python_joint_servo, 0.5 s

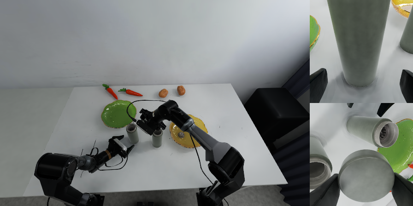R joints 40 97 -95 8 63 -112, 310 -1 234, 28 38 -88, 43 77 47, 60. L joints -9 97 -14 38 -59 -9, 288 127 67, 65 -65 -40, -70 -71 0, 86. Camera -69 -17 854, 64 -3 -77, -5 -100 0
right.servo_j([0.698, 1.686, -1.652, 0.146, 1.108, -1.955])
right.gripper.move(0.060)
left.servo_j([-0.153, 1.689, -0.241, 0.660, -1.029, -0.164])
left.gripper.move(0.086)

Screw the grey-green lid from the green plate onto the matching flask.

right.gripper.move(0.020)
left.servo_j([-0.239, 1.900, -0.355, 0.523, -1.129, -0.092])
left.gripper.move(0.087)
